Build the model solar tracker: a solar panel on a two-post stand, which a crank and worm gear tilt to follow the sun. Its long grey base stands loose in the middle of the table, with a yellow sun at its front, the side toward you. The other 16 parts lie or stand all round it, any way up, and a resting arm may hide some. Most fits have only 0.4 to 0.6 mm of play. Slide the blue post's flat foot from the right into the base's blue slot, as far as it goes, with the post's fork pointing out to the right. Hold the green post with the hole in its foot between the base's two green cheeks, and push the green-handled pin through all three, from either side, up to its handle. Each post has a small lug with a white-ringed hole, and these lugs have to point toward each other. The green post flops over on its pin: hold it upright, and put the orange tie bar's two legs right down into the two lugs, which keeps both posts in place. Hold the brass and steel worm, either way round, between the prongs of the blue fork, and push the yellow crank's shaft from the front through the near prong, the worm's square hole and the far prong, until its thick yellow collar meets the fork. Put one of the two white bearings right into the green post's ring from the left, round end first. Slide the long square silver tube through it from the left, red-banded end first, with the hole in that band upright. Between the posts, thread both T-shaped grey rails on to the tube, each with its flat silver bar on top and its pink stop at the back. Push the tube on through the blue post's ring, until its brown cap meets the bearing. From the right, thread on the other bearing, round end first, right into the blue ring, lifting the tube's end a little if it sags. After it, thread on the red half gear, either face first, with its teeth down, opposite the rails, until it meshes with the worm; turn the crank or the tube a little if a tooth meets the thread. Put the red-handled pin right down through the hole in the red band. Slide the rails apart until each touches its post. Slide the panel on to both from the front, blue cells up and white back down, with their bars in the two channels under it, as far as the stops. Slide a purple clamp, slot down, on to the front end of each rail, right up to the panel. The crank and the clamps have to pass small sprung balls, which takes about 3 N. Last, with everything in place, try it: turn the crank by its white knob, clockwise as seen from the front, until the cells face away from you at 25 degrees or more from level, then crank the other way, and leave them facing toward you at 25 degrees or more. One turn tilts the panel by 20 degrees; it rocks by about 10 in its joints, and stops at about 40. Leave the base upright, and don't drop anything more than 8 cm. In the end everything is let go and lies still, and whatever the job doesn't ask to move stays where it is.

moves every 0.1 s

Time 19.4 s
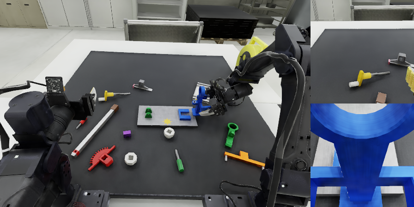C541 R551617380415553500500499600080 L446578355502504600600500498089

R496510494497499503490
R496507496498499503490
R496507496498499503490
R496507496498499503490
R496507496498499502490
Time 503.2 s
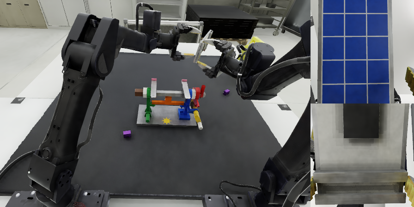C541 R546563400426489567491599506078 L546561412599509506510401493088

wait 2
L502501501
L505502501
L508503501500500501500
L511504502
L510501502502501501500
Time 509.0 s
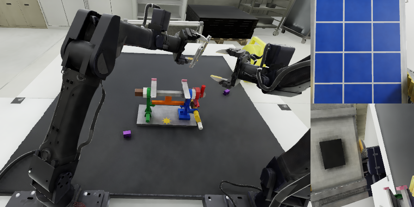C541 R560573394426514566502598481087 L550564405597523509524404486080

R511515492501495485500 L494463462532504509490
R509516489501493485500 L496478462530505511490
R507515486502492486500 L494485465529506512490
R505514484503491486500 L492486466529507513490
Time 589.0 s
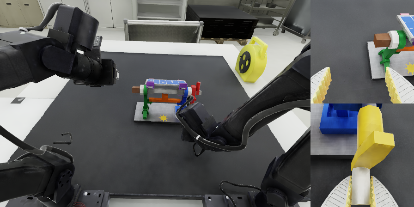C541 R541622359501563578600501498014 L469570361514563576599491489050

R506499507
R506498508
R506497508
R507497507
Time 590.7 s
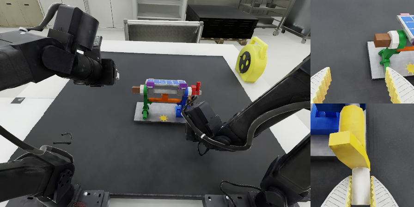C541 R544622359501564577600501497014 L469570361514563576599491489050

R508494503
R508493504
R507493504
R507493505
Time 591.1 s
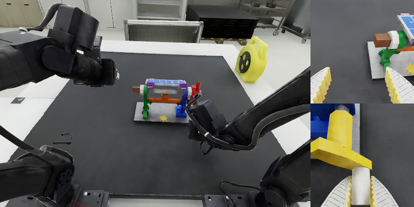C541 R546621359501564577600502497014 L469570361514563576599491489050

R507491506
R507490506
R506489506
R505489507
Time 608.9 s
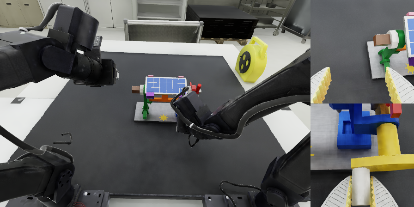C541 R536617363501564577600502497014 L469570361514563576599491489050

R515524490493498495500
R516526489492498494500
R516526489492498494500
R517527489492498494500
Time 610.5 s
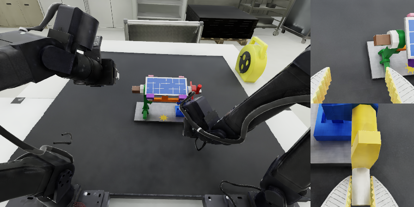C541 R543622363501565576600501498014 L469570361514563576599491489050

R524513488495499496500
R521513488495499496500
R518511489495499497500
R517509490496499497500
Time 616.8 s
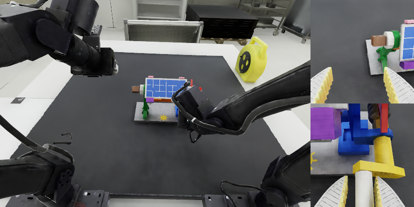C541 R536612363501564577600503497027 L470562362515568572599491488045

R502515491494497498511 L517468524490504498500
R504517490494497497500 L517475529488504497478
R504517490494497497500 L518480533488505496478
R504517489494497497500 L519481534488505496490
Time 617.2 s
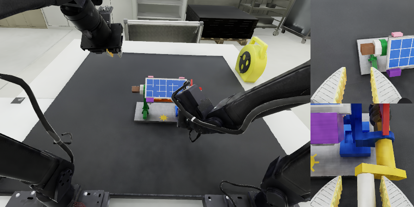C541 R536612363500564577600503497033 L475556372518579559598488487022

R504516489494497497500 L520490535488506495485
R504516489494497497500 L520496538487506494485
R505514489495498497500 L518501536487505494495
R504505485497499498500 L519508535487505493496
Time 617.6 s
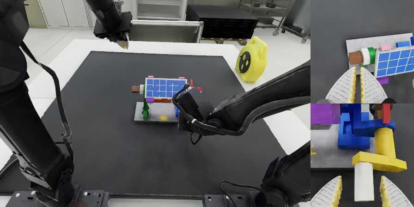C541 R537615361500567574600501499033 L481555384523586545597481486002

R502493482 L519513534488505492500
R501485482 L517515532488504492500
R504473487504501503500 L517521529487504492500
R510470490505501503500 L518525528487504491500
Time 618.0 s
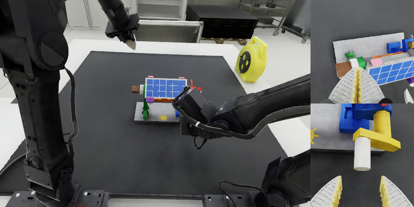C541 R537611355499569572600500502033 L486561394530590531595472487000

R512468492505500504500 L518527526487503491500
R518467491505496503500 L518531522487503490500
R523467490505492503500 L518532519488502490500
R526467489505488502500 L518533516487501490500
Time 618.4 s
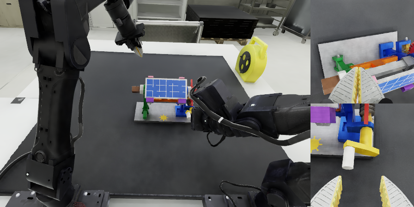C541 R543599351492565576600505506033 L492571401538591518592463489000

R518478493504489500500 L513523511490501492500
R514483490505488499500 L514527509490500492500
R516486487506486497500 L516529509490499492500
R520484485507486497500 L518536509487499491500
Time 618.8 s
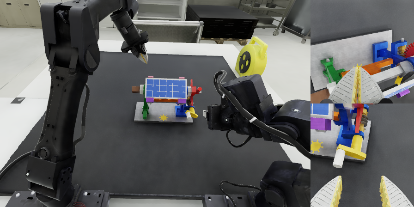C541 R549593348485560578599506515033 L496578404544589510590457492000

R513483488508486498500 L519542508486499491500
R507491489507487497500 L520544505486499491500
R504497489506488496500 L520541503487498492500
R502499492504492497500 L521540503489498492500
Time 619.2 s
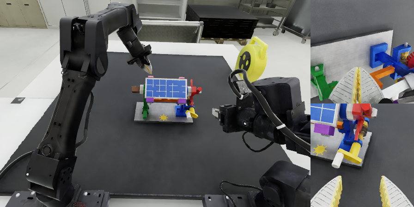C541 R554586345475552582596504526033 L501593407551586498586449500000

R501500496502495497500 L520542501490498493500
R500502498500497498500 L520545497489499493500
R501503499 L518548491488500495500
R502502500 L515548489489500496500
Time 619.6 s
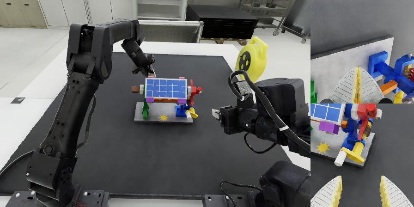C541 R553586344473551582595502530033 L506604408556583494583445503000

R502502500 L512543489490499497500
R502501499 L509535489491499498500
L507528491492499498500
L506527491494500498500
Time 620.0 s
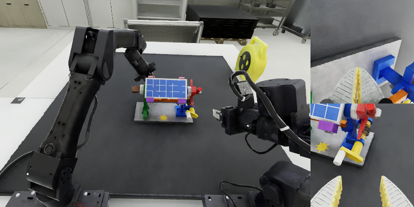C541 R554587344473551582595502530033 L508612407557582492582443506000

L505526491495500499500
L504524490494500499500
L505520491495500499500
L505519492496500499500
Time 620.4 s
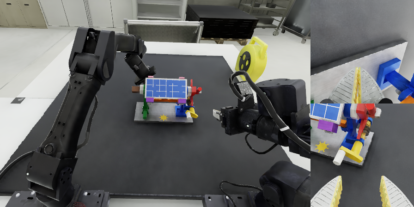C541 R554587344473551581595502530033 L508616406558581491582443507000

L504520491495500499500
L504518491495500499500
L504515492496500499500
L503513492496500499500
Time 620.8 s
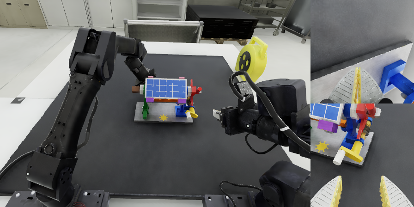C541 R554587344473551581595502530033 L508619405558581491582443507000

L503511493496500500500
L504508494496500499500
L504508495497500499500
L504508495497501499500
L503508495497501500500
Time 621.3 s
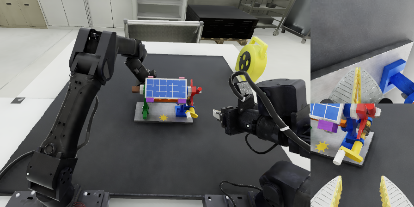C541 R554587344473551581595502530033 L509619405558581490581442508000

L502508496
L500506497
hold
hold
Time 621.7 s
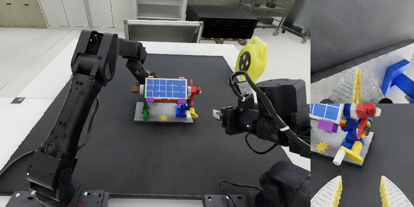C541 R554587344473551581595502530033 L509622404558581488581443508000

hold
L500502501
L500505501
L500508500
L499509499
L499511499
L499513499
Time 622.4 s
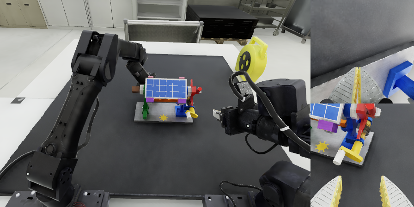C541 R554587344473551581595502530033 L509623404558581488581443508000

L499514499
L499514498
L499511498
L499511498
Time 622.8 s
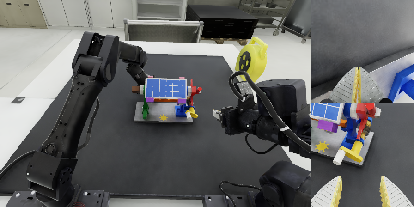C541 R554587344473551581595502530033 L509626403558581488582443509000

L499512499
L499512499499500500500
L500511497
L501508497
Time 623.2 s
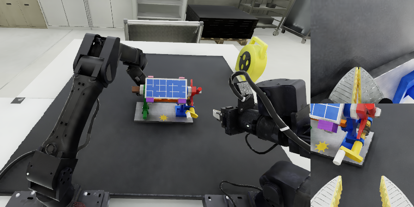C541 R554587344473551581595502530033 L509629403558580487582443509000

L501505495
L502503492
L504500491498500499500
L504499490497500500500
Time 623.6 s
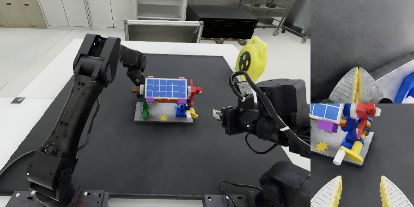C541 R554587344473551581595502530033 L510630402560579486580441510000

L504499490497501500500
L504499491
L505499489497501499500
L507499486496502499500
L508499484495502498500
L510499482494502498500
L511499480493502497500
L512499477493503497500
L514499475492503496500
L514498473491503496500
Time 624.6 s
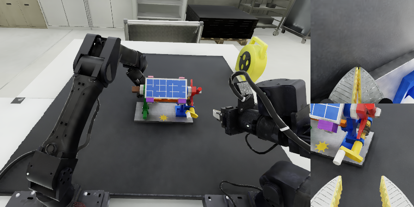C541 R554587344473551581595502530033 L511630402560578486580440510000

L515498470491503496500
L516498468490503496500
L517498465489504496500
L518498464489504496500
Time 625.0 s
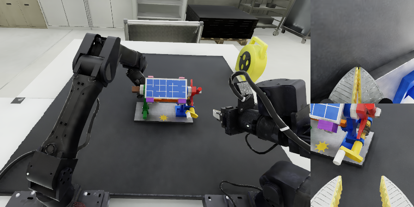C541 R554587344473551581595502530033 L511630402561578487579440510000

L519498462489504496500
L519498460489504497500
L519498459488505497500
L520498458488505497500
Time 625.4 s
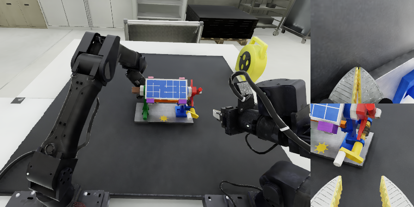C541 R554587344473551581595502530033 L511630401562578487579439511000

L521498457489505497500
L521498458489505497500
L521498460489505497500
L521498463489506497500
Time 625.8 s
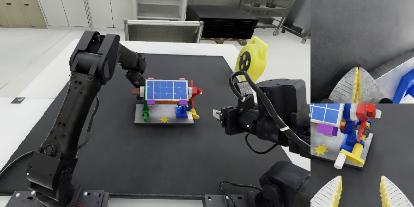C541 R554587344473551581595502530033 L511630399562578487579439511000

L520498464490506497500
L520498464490506497500
L520498464490506497500
L520498464490506497500
L520498464490506497500
L522498462490506497500
L523498460490506497500
L524499458490506497500
L525499456489506497500
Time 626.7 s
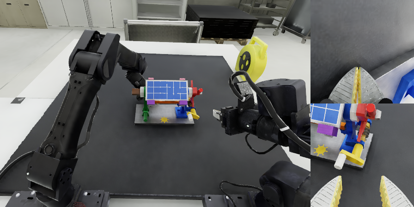C541 R554587344473551581595502530033 L511630399562578488579439511000

L525499457489506497500
L525499457488506497500
L518499471491505498500
L510498484493504499500
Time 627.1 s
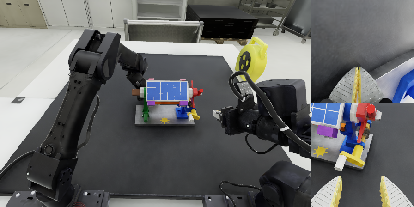C541 R554587344473551581595502530033 L511630398561578488579440511000

L504497498496504501500
L498497511499503501500
L498499510
L494498518505501500500
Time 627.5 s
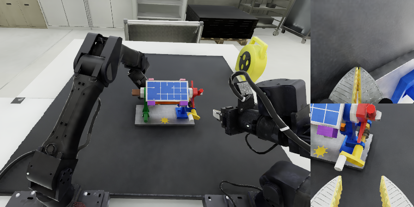C541 R554587344473551581595502530033 L512630398559579483580442513000

L490496524507500501500
L490486521506500502500
L489478516505500502500
L491471513506500502500
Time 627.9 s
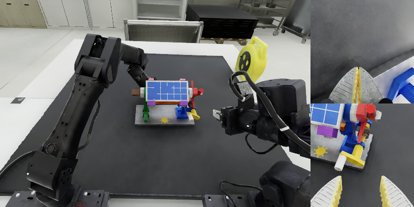C541 R554587344473551581595502530033 L511627402559579484581442512000

L492467512506501501500
L488454513510501503500
L484441518514501504500
L479428517518501505500
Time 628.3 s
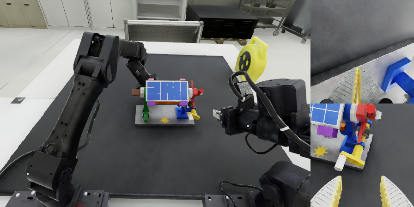C541 R554587344473551581595502530033 L509620401556581482583445512000

L477415519523501506500
L481430517521501504500
L479432513521501505500
L475435507519501508500
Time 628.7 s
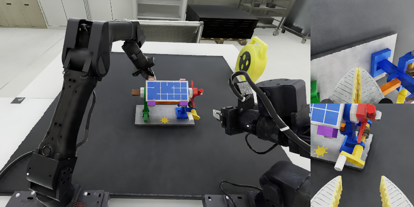C541 R554587344473551581595502530033 L506604404554584493584447503000

L470428502520501510500
L468419502523501510500
L475434505520500507500
L474438502520500507500
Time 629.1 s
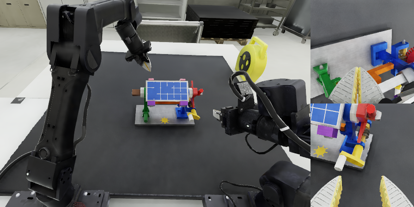C541 R554587344473551581595502530033 L500586402547588504588453496000

L471441496518500508500
L470443493517499509500
L471444493518499508500
L478458497514499506500
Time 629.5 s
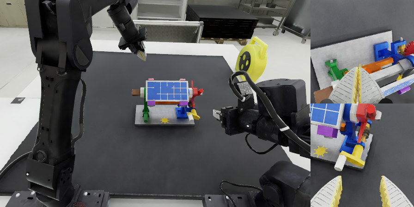C541 R554587344473551581595502530033 L494572400541590516591460490000

L482473498509499505500
L486485500506499504500
L488486502506499503500
L489486502506499503500
